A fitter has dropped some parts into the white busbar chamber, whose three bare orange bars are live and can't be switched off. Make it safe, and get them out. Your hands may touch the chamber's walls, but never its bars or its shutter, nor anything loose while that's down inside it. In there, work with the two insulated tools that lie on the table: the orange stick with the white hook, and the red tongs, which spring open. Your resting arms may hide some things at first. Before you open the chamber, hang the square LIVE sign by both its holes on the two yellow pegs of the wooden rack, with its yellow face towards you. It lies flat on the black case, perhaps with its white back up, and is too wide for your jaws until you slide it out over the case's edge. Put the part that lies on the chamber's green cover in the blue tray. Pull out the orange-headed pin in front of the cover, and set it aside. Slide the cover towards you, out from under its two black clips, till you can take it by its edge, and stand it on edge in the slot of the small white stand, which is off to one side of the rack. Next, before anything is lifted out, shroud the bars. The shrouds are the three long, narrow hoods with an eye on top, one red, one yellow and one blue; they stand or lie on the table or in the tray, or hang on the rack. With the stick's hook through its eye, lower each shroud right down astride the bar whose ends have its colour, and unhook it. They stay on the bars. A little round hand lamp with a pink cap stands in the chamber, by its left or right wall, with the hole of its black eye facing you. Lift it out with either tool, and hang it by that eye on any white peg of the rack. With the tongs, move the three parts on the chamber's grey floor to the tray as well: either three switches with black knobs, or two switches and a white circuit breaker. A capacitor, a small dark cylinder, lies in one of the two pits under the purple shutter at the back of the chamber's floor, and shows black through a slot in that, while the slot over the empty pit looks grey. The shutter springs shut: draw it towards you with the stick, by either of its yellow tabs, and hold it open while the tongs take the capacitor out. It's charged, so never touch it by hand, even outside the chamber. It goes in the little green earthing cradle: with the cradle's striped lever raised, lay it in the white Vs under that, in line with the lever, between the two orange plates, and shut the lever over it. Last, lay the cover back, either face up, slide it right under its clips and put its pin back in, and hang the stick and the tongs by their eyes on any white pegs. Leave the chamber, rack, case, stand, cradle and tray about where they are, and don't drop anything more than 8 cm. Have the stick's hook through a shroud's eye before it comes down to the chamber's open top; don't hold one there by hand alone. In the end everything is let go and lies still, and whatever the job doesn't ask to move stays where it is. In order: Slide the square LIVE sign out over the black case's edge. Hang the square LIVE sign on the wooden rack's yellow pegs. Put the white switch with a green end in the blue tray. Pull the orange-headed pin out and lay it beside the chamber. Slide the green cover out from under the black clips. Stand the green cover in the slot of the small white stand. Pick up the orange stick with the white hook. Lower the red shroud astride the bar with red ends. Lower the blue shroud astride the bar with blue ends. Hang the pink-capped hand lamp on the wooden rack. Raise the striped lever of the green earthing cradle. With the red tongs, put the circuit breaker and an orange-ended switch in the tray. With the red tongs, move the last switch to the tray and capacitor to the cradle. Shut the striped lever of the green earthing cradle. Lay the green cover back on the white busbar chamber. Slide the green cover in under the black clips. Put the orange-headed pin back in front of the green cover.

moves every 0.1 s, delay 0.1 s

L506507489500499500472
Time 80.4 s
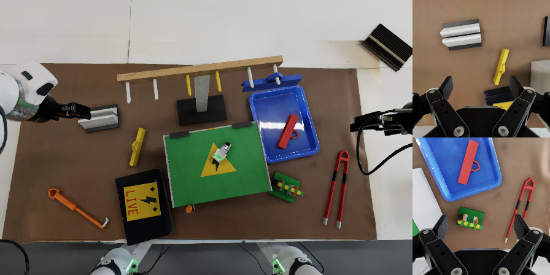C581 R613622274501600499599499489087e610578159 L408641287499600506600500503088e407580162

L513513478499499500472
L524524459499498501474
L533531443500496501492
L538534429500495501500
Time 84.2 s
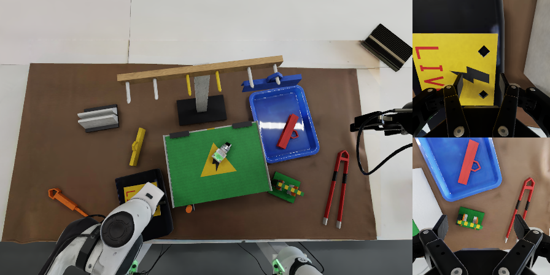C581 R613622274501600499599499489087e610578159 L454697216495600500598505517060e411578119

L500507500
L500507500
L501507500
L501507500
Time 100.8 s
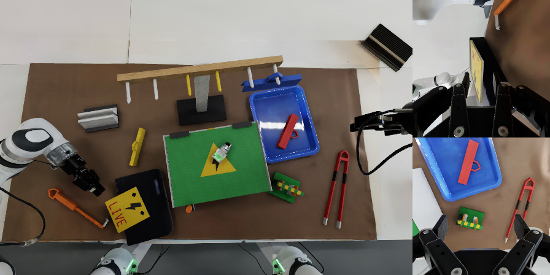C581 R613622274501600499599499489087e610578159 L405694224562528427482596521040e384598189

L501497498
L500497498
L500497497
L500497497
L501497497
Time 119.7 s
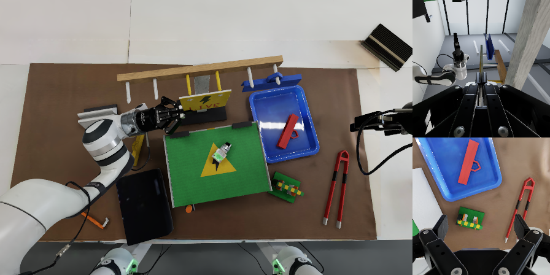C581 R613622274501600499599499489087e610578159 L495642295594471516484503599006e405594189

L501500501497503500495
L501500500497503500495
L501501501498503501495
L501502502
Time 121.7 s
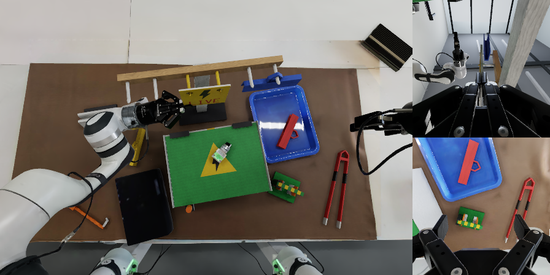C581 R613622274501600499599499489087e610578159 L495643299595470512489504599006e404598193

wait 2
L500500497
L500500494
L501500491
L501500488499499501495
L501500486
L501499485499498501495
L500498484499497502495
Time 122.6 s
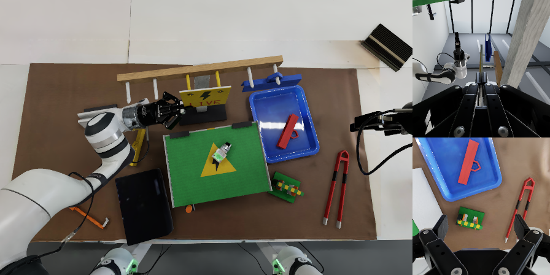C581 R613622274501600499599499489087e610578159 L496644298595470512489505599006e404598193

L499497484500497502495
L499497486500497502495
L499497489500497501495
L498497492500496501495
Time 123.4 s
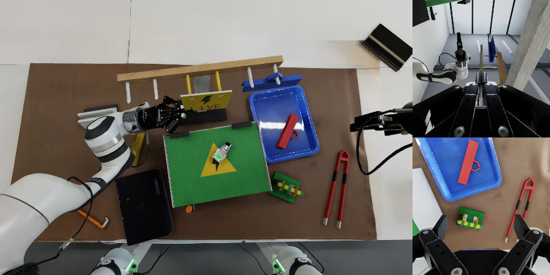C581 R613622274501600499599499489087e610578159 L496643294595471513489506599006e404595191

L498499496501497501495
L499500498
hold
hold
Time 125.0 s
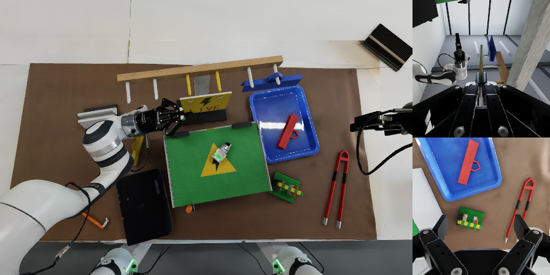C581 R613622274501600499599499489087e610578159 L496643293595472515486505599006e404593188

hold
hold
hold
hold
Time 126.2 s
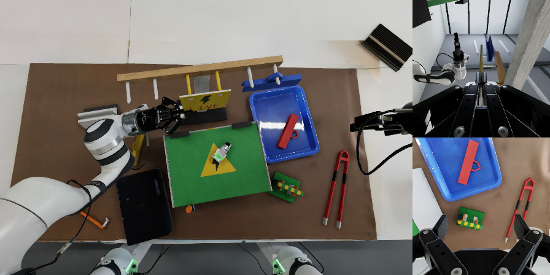C581 R613622274501600499599499489087e610578159 L495644295595471515486506599006e404595190

hold
hold
L500502499
L501502499
L500502499
L500502499
L500501499
hold
hold
L501501498
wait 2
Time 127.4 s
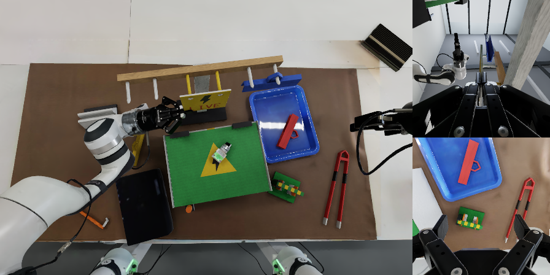C581 R613622274501600499599499489087e610578159 L495644295595471515486505599006e404595190

L500501501
L500500502
L499500504
L500500505
L500501505
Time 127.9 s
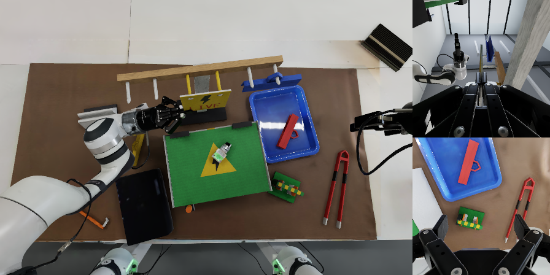C581 R613622274501600499599499489087e610578159 L495644295595472515486505599006e404595190

L500501505
L500501505
L500501506
L500500506
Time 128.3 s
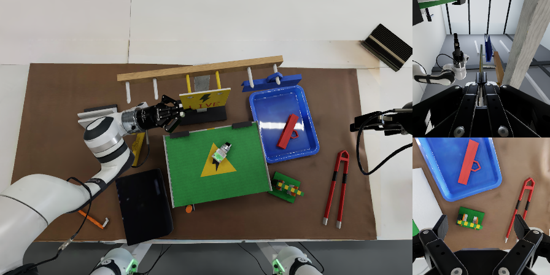C581 R613622274501600499599499489087e610578159 L495644296595471515486504599006e404596191

L500500506
L500500507
L500500509
L500500510
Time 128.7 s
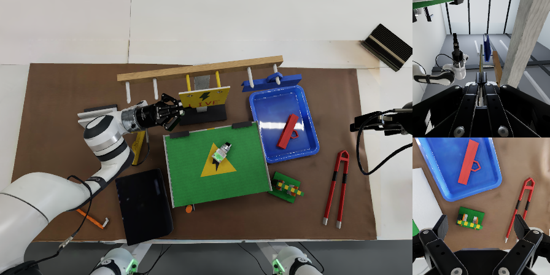C581 R613622274501600499599499489087e610578159 L495644298595471515486504599006e404597192

L500501512
L500501510
L500501510
L500500511
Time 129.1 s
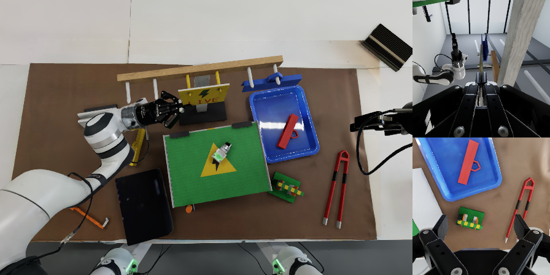C581 R613622274501600499599499489087e610578159 L494644300595471514486503599006e404598194

L501500509497501501495
L501500507497501501495
L501500505497501501495
L501500504496501501495
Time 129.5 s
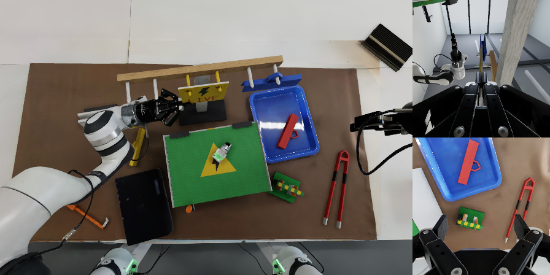C581 R613622274501600499599499489087e610578159 L494644301595471514486502599006e403599195

L501500503496501501495
L501499503496500501495
L501499502
hold
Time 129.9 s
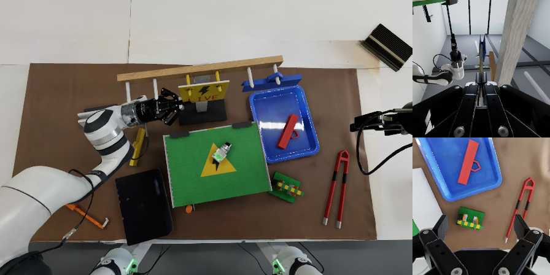C581 R613622274501600499599499489087e610578159 L494644302595472514487504599006e404599195

hold
hold
hold
hold
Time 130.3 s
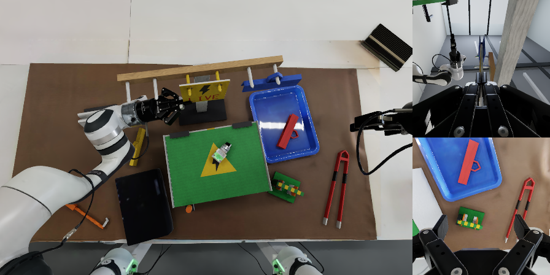C581 R613622274501600499599499489087e610578159 L495644302595472514487505599006e404599195

L499499499500500500515
L500499499500500500515
L500499499500500500515
hold
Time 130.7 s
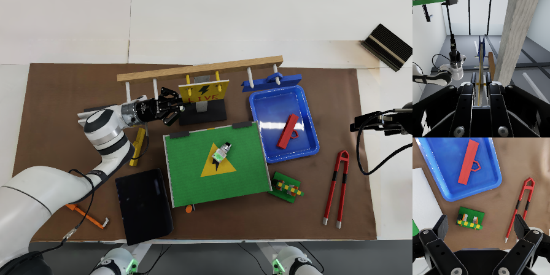C581 R613622274501600499599499489087e610578159 L494644302595472514487505599019e404599195

hold
hold
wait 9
R486501498502502499478 L491503498
R472502495504505499478 L483505497
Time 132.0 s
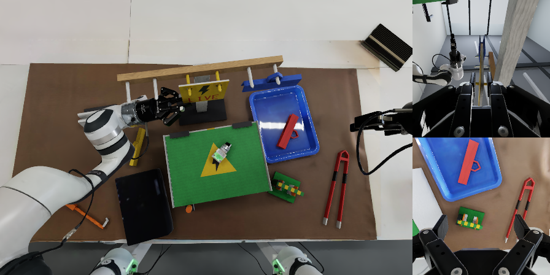C581 R613622274501600499599499489087e610578158 L495644302595472514487505599021e404599195

R447503491507509497478 L473508491
R428505485509512496493 L466509484
R417506478511514494500 L464509462501502500525
R417507474512515493500 L465509444502502501525
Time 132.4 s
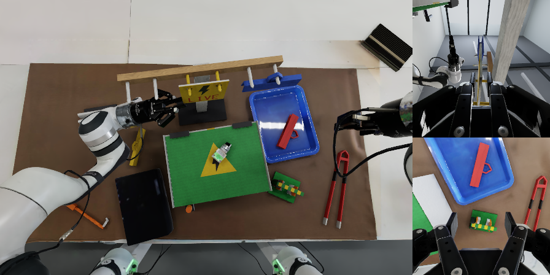C581 R597623275501600503598499480065e608577156 L488647301595472515486507599021e402598193

R420512473513515493500 L476502428505508508522
R424516475513515493500 L487495419508513514509
R428522478513515493500 L497486418509517519500
R429526480513515493500 L503481421510519521500
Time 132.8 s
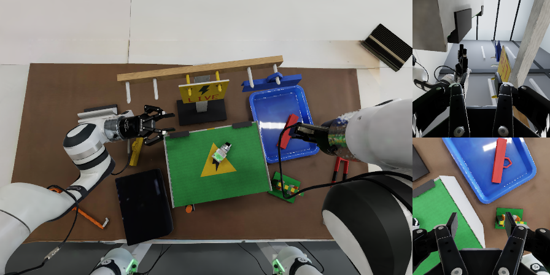C581 R567626267509599514593497464065e604576148 L481648280598481503498502600045e401590182

R431532482513515494500 L505485423509520522500
R431535483513514494500 L505490425508521522500
R432539486512514495500 L505500426508521521500
R431542490512513495500 L506508427507521521500
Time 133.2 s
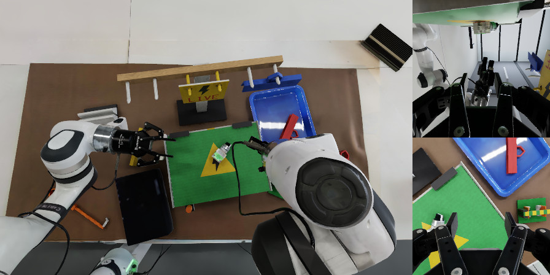C581 R547634261516596522587496451065e601576147 L483644261599502484516496599045e405582169

R435542494510512496500 L507517427507522521500
R438540497509510496500 L507523428507522521500
R448532500508508497500 L506525434506520519500
R456524503507507498500 L505525440506518518500
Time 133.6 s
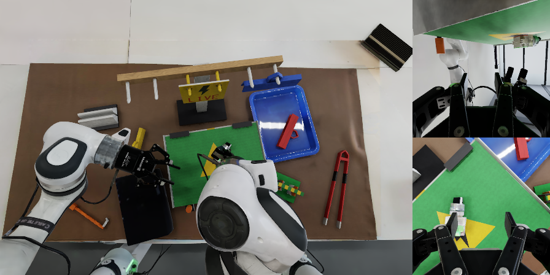C581 R527648256525592529580497440065e596578153 L485649238588528462541495591045e409579158

R465516504505506499500 L503522451505515515500
R473511504504505499500 L502519460504512512500
R480507503504503499500 L501515470503509509500
R483504502503503499500 L500513477503508508500
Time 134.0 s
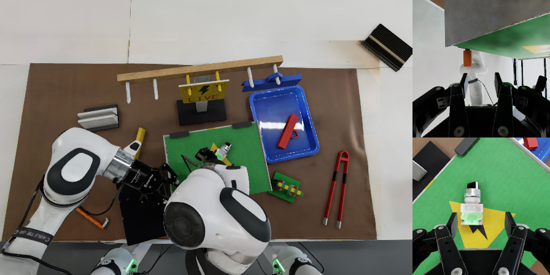C581 R519652256527591531577499436065e592580158 L487654226579539453552498585045e412577152

R488502501503502499500 L500511483503506506500
R491500501 L500509487502505505500
R493500502 L500507491502504504500
R495500502 L500506494502503503500
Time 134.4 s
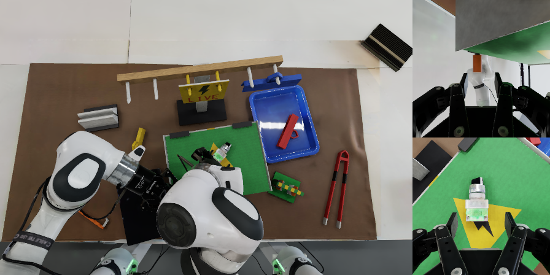C581 R517653256527591532576500435065e591581160 L487656221574544449557499582045e413577150

R495500502 L500505496502502502500
R495501501 L500504496502502502500
R496501501 L500504496501502502500
R497501501 L500504497501502502500
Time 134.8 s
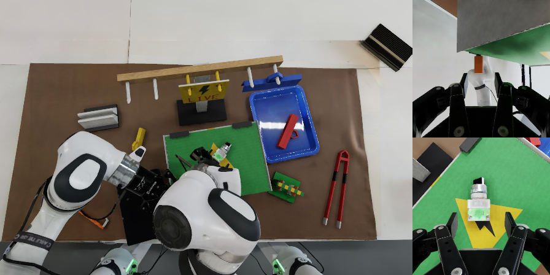C581 R516653256528590533576500435065e591581161 L487657221574544449557500582045e413577150

L500503497
L500502499
hold
hold
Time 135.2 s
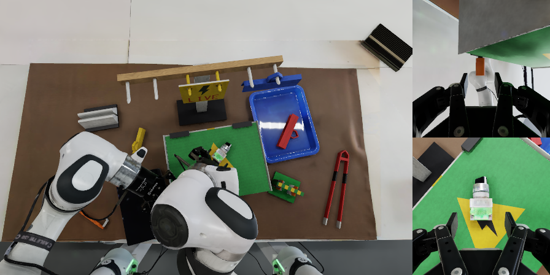C581 R515653257528590533576500434065e590581161 L487657220572546448558500581045e413577149

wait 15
R503507502
R506515505
R507522507
R508527510
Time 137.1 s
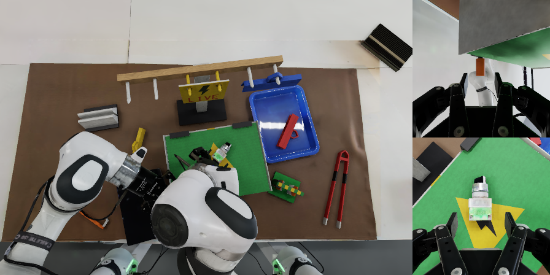C581 R516655257529590533576499435065e590581161 L487658220572546448558500581045e413577149

R506525512
R505523511
R502518510
R501515509
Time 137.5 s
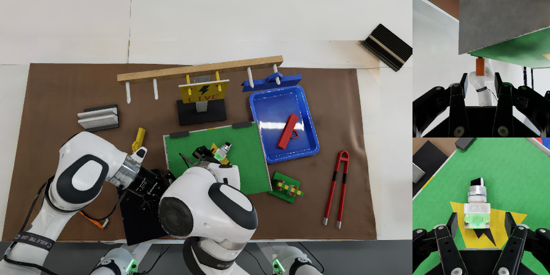C581 R518660258530590532576499435065e590581162 L487658220572546448558500581045e413577149

R500511508
R499508507
R499507507501499502460
R499506507501499502460
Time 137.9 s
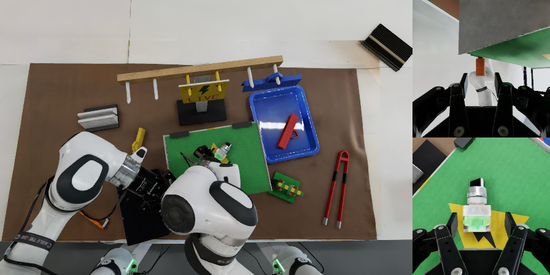C581 R518662259530590533576499435065e590582162 L487658220572546448558500581045e413577149

R499506506501499501460
R500506506501500501460
R500505505501500501463
R500505504500500501463
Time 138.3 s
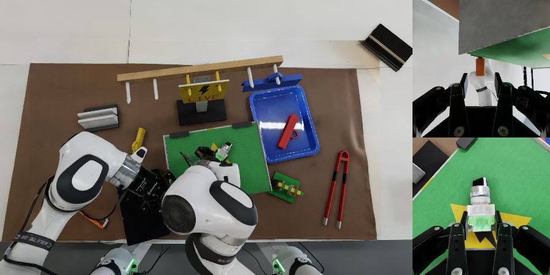C581 R518662259529590534576500435037e590582163 L487658220572546448558500581045e413577149

R500505503500500501463
R500505501
R500506500
R500505500
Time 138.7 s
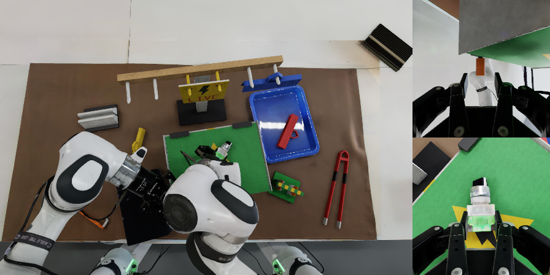C581 R518662260528590534576501435037e591581162 L487657220572546448558500581045e413577149

R500505500
R500505500
R500505500
R500505500
R500505500
R500505500
R500505500
R500505500
R500505500
R501492500
R501478500
R515462502499495500490
R529445504499490500490
R550437504499483500490
R564435501499479500490
R575440498500475500490
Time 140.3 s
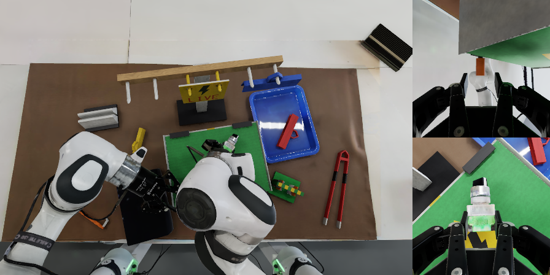C581 R528650267524590537584500445037e595579156 L487657220572546448558500581045e413577149

R580448495500474500490
R580464501500473500490
R577477508500472501490
R566501520500473501490
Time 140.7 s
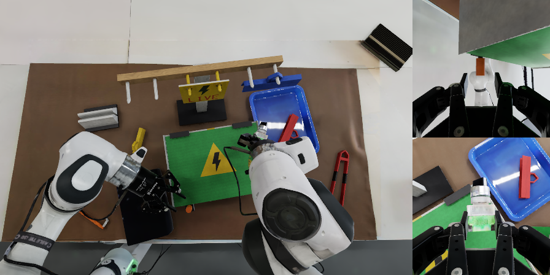C581 R549639272516590542594499466037e602576144 L487657220572546448558500581045e413577149

R555519529500474501490
R539537536499477501490
R526546540499480502490
R517552546498482502490
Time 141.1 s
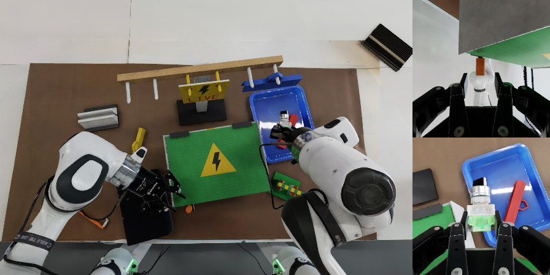C581 R569646282506589545599499489037e606576142 L487657220572546448558500581045e413577149

R514554551498483502490
R514554554499483502490
R515553557499483502490
R515550559499484501490
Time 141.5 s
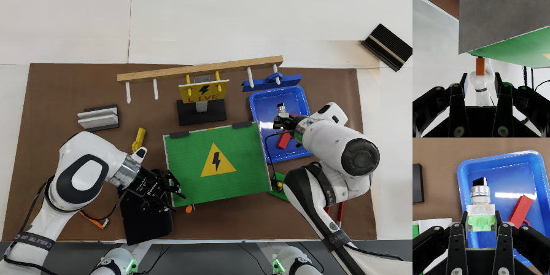C581 R577669297498590544600499507037e606579159 L487657220572546448558500581045e413577149

R515548562500484501490
R513548562500484501490
R512549562500484502490
R506548550500488502490
